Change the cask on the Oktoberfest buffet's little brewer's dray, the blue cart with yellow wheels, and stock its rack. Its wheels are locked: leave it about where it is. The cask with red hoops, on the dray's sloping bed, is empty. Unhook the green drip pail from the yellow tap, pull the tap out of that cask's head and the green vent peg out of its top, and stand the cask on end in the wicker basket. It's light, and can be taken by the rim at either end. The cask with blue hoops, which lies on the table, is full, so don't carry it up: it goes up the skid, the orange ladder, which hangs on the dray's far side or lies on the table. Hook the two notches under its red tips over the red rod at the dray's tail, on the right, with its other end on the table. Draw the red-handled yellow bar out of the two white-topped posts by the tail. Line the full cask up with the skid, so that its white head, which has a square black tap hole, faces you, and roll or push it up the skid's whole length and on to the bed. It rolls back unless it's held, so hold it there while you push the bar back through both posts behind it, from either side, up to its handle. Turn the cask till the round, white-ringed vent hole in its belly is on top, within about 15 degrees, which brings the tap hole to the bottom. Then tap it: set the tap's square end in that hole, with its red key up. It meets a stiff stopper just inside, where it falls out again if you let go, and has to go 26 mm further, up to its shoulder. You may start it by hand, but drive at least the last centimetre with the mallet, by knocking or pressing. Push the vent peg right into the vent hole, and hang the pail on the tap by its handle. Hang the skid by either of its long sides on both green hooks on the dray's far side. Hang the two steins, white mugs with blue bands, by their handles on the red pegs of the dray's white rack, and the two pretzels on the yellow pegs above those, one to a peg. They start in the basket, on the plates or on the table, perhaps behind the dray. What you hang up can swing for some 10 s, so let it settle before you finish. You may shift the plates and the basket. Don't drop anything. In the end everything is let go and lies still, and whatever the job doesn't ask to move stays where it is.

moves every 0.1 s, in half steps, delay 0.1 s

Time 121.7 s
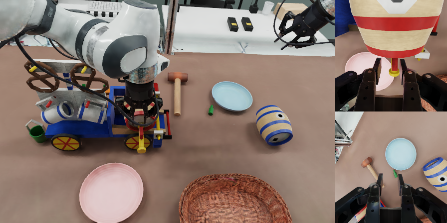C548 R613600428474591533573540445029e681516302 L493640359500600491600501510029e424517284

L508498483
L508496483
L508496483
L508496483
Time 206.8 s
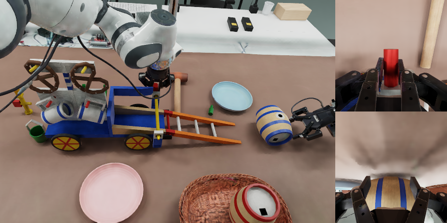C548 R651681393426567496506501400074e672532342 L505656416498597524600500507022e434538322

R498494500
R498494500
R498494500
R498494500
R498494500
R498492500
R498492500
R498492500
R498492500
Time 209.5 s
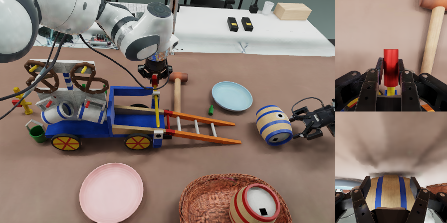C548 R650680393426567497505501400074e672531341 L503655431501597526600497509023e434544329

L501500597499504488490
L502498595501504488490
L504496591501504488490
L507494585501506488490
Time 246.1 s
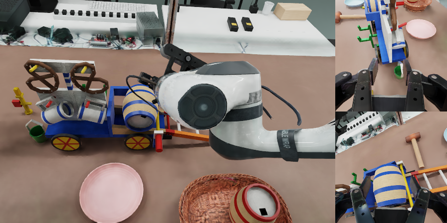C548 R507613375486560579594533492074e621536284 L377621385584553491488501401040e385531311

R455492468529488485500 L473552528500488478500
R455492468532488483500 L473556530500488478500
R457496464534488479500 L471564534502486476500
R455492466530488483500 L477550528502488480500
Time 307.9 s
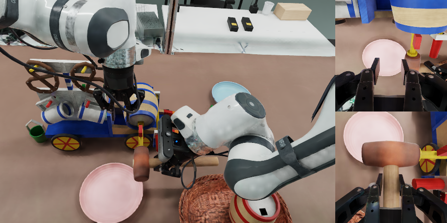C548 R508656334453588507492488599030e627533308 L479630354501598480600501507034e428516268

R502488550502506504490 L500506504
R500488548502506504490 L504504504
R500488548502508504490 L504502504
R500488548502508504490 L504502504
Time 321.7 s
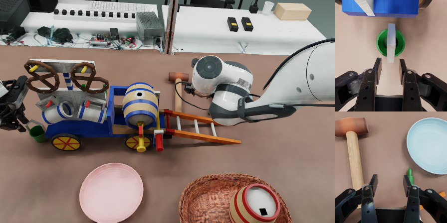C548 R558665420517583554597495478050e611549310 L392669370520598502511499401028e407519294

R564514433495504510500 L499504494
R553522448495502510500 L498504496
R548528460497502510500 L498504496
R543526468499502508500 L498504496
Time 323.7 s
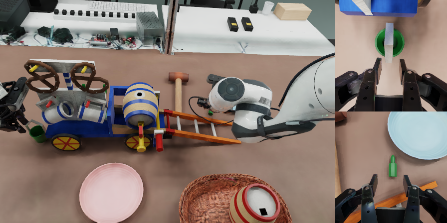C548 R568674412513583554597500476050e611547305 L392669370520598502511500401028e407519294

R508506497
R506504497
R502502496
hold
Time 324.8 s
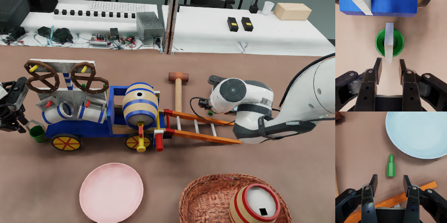C548 R569676412513584553597500476040e611547306 L392669370520598502511500401011e407519294

R504524518 L500498500500500500489
R500524522 L500498500500500500491
R498524522 L500498500500500500491
R494520522 L500498500500500500491
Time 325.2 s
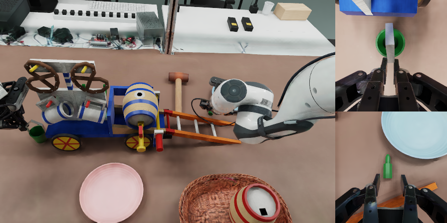C548 R571679413513585552597500475040e611549308 L392669370520598502511500401010e407519294

R492518521
R490516521
R490516521
R492518523
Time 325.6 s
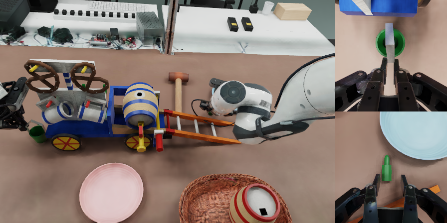C548 R572681414513585552597500475040e610551309 L392669370520598502511500401010e407519294

R492516521
R490512519
R490508517
R489504513
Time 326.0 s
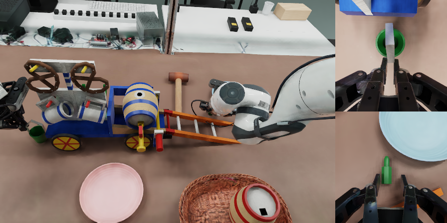C548 R572683416513584552597500475040e609552310 L392669370520598502511500401010e407519294

R489502513
R489500511
R491502511
R491502511
R491502511
R491502511
R491502511
R491502511
R493502511
R497502508
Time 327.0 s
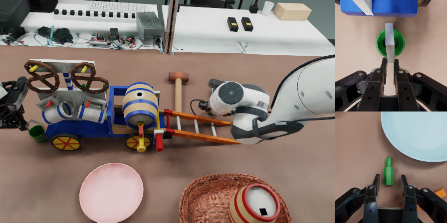C548 R570683417513584552597501475040e608553310 L392669370520598502511500401010e407519294

R500502504
hold
hold
hold
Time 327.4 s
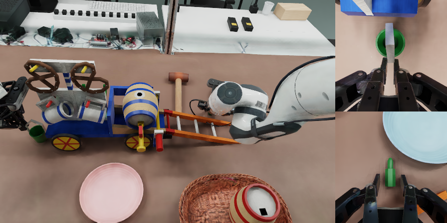C548 R570684417513584553597501475040e608554310 L392669370520598502511500401010e407519294

hold
R502498500498500500460 L492476497
R502498500498500500460 L486450497
R502498500500500500461 L479422492
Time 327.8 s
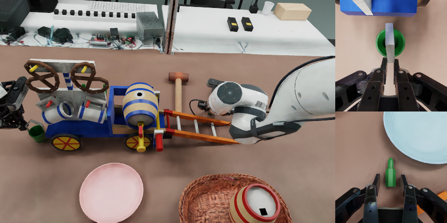C548 R570684417513584552597500476022e608554311 L391666369520598501510499400010e406518290

R502498498500500500477 L477404490498498498491
R502498498500500500481 L481414490
R502498498500500500481 L486418477496498498491
R502498498500500500481 L489424465494500497491
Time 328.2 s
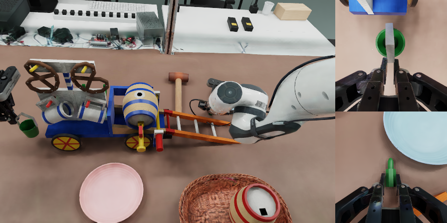C548 R570684417513584552597500476020e608554311 L388655367520598501510499400010e405516280

L492426453492502499491
L499424446492502499491
L507422440490502499491
L514422435490502499491
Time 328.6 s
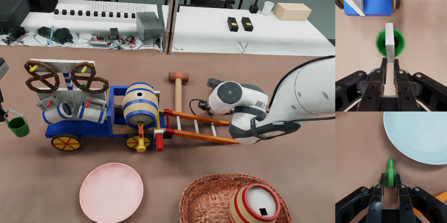C548 R570684417513584552597500476020e608554311 L387644360521598495507493400010e404515267

L514442451494502499491
L528448454496502500491
L542452454494502501491
L553448446492502501491
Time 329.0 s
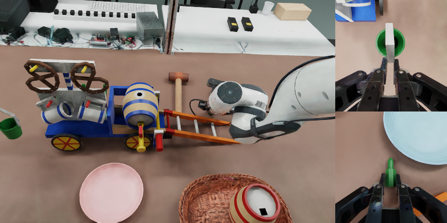C548 R570684417513584552597500476020e608554311 L391634350522597490505489401010e405517254

L546456458494502501491
L552458460496500502491
L562460461496500502491
L572460458496500502491
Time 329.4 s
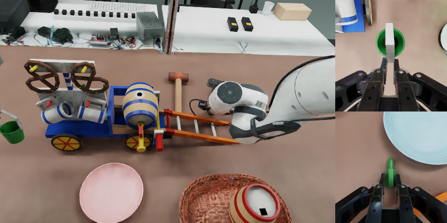C548 R570684417513584552597500476020e608554311 L397629345522597487503486401010e407519245

L563468469
L573470472498500500491
L585472473
L601470473498500498491
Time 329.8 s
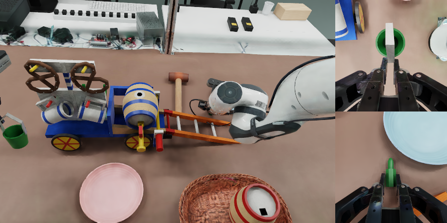C548 R570684417513584552597500476020e608554311 L405625339519597484503483401010e408522237

L588476480
L590476480
L594478478501498494491
L607476473499498492491
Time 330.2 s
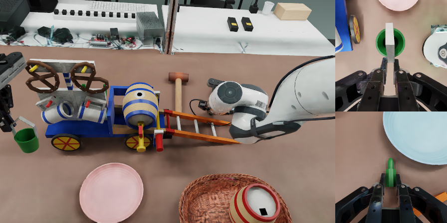C548 R571684417513584552597500476020e608554311 L416622335518597483502483402010e408524231

L590480480499498494491
R498498496 L592482478501498494491
R498498496 L598482479501498494491
R498498496 L609482474501498494491
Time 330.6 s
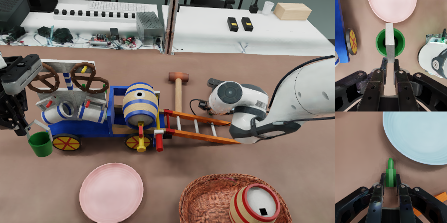C548 R571684417513584552597500476020e608554311 L428620331518597483503482402010e407527227

L592484478501498494491
L594486478503498494491
L598488477503496494491
L609490474503496494491
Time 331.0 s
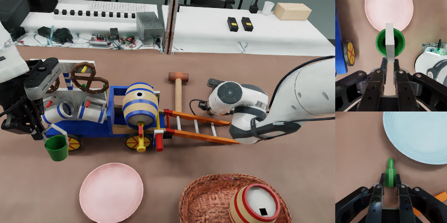C548 R570684417513584552597500476020e608554310 L438619328517597483503482402010e406529224

L592492480503496494491
L594496482505496494491
L600500487507496493491
L612504484507494493491
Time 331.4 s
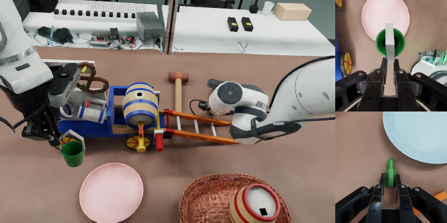C548 R570684417513584552597500476020e608553310 L449619325517597484505484401010e405530223

L594502486505496492491
L595512488505494492491
L597520493507494493491
L609530494507492493491
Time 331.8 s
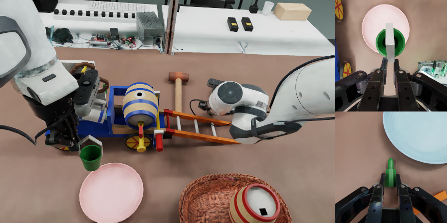C548 R570683417513584552597500476020e608553310 L460621323517598489507487401010e404530223

L591526492505494494491
L584540499503494494491
L582554507503494494491
L587570514503492492491
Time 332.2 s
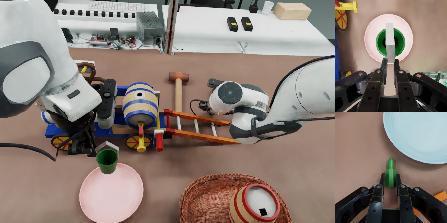C548 R570683417513584552597500476020e608553310 L469626323517598495510493401010e405529224

L574560507501494494491
L567566510499494494491
L561572513501494494491
L561584519503492494491
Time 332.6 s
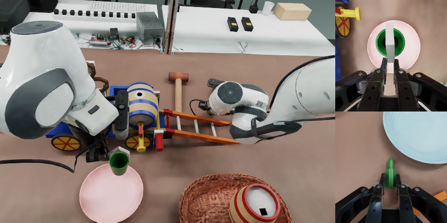C548 R570683417513584552597500476020e608553310 L475635326517599500512497401010e408525231

L553570513499494494491
L553570511499494494491
L553564511499494494491
L551562513499494494491
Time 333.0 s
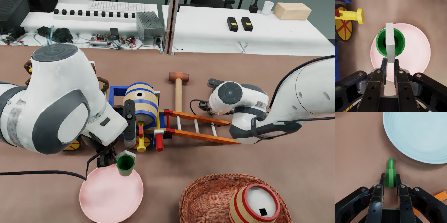C548 R570683417513584552597500476020e608553310 L478645330517599503514501401010e413520242

L547558508499494494491
L544550506497494494491
L543536510497494494491
L543526512497494494491
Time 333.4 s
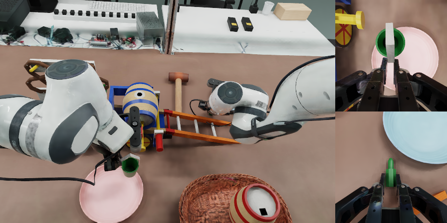C548 R570683417513584552597500476020e608553310 L480653331516599505515503401010e417517251

L545516516497494494491
L545512518495496493491
L543510518494496495491
L541512518496496496491e527496553
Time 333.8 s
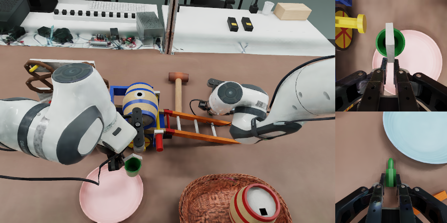C548 R570683417513584552597500476020e608553310 L483654333517598505517502401010e419516256

L539512517
L535512513
L532508507496498496491
L530506505496498496491
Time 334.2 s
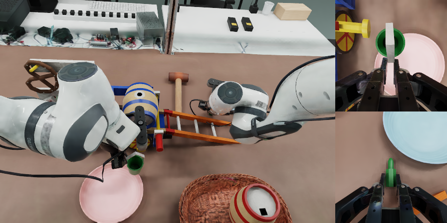C548 R570683417513584552597500476020e608553310 L484655335517598505517502402010e421516258

L528506504
L528506504
L528506504
L528506504
L528506504
L528506502
L524506502
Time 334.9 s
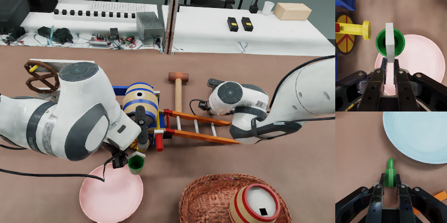C548 R570683417513584552597500476020e608553310 L485655335518598505517502402010e422516259

L518506500
L512504499
L508500501
L508500501
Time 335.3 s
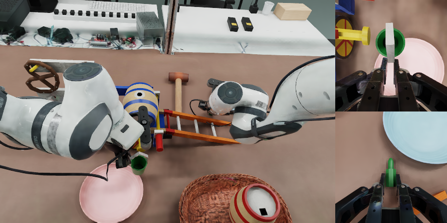C548 R570683417513584552597500476020e608553310 L487656335518598504517501402010e422516262

L506500501
L506500501
L504500498
L504500498
L504500498
L504500498
L504500498
L504500498
L504500498
L504500498
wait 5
R500474502 L501504512
R500450502 L502506524
R494422499496500504490 L501506536
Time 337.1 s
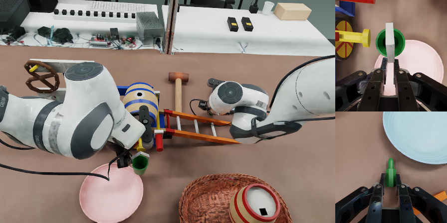C548 R570682418512584553597501476020e609552310 L488656336519598504518501402010e423516263

R486402495491500505490 L498506544
R491418487492500503490 L495506536
R473444484481500512490 L493504537
R456472480472502522490 L490502539500506502491
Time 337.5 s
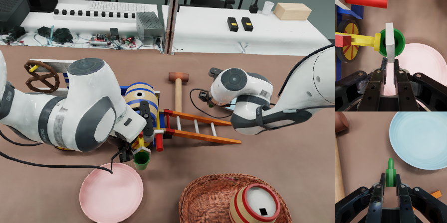C548 R567670419509585552597505475020e615546312 L488656340520598504521500402010e424516267

R438490478463502529490 L488498545502506502491
R423490485459504532490 L485498551502506502491
R415472486457506534490 L486504543502508504491
R411460484457508534490 L489512533500508504491
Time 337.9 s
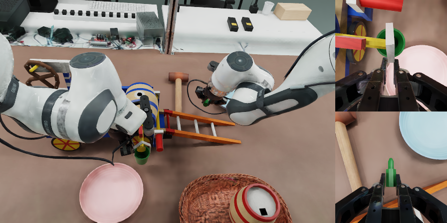C548 R558668417495593536594516470020e622541321 L488655346520598505521500402010e424516271

R412448478457508532490 L492516521500508504491
R414442472459508529490 L493518513500506502491
R432454472466506521490 L493516511502506502491
R435454468466506521490 L491514509502506502491
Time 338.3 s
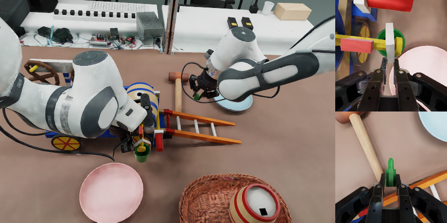C548 R546658416481596518589525461020e629539328 L488658348520598504521499402010e425516276

R435452466464506521490 L491514509502506504491
R437456466466506521490 L491512509502506504491
R435448466466506521490 L491510509502506504491
R431444464464508521490 L491506509
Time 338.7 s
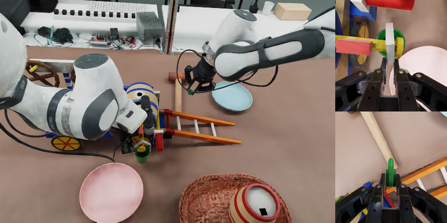C548 R539650414473596508584528454020e631539330 L488659348520598503520499402010e425516277

R433448460464506521490 L491504509
R429446458464506521490 L491502507
R428444455462508523490 L489500507
R429450458464508521490 L489500507
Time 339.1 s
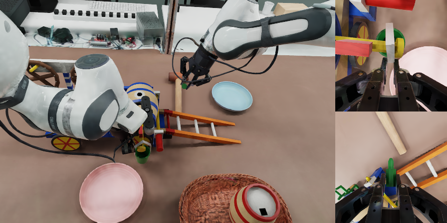C548 R531640410464593496579528446020e633539332 L489660348520598503519499402010e425516278

R426448455462510521490 L489500507
R422448453460510521490 L489500507
R422454453460510521490 L489500507
R418454453460512521490 L489500507
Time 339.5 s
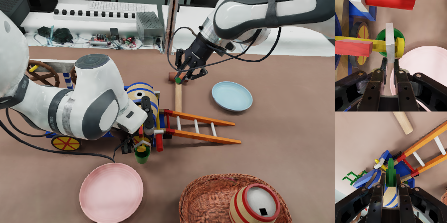C548 R522629404455588483573526437020e633539333 L488660348519598503518500402010e425516278

R416456452460512521490 L491500505
R416460452460512519490 L496500502
R412460450460510519490
R410458450458510520490
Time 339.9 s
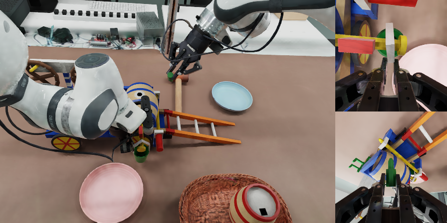C548 R515621399448582475568522430020e633540334 L487660349519598504518500402010e425516278

R410458450458510520490
R412458446458510520490
R413458444458510518490
R415460442460510519490
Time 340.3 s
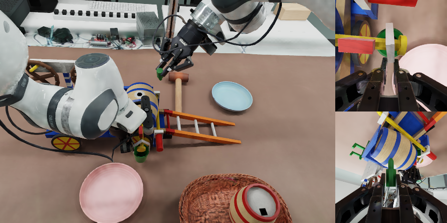C548 R505613392440573466562516423020e632542335 L487660349519598504518500402010e425516278

R430472456467508515490
R435490458469506515490
R439506462469506513490
R441514463471506513490
